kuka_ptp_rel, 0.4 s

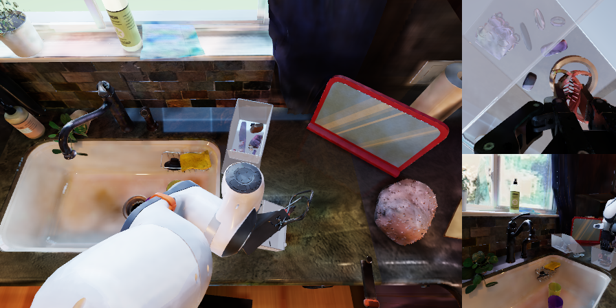R joints -13 -5 -12 -157 -3 153 -66, 360 -166 54, 1 0 -100, -68 73 -1, 20. Camera 165 -171 850, 47 7 -88, 13 -99 -1

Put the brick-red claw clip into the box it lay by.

PTP_REL {A1 0.01, A2 0.17, A3 -0.01, A4 0.06, A5 0.04, A6 0.21, A7 -0.07}
GRIP(31.9)
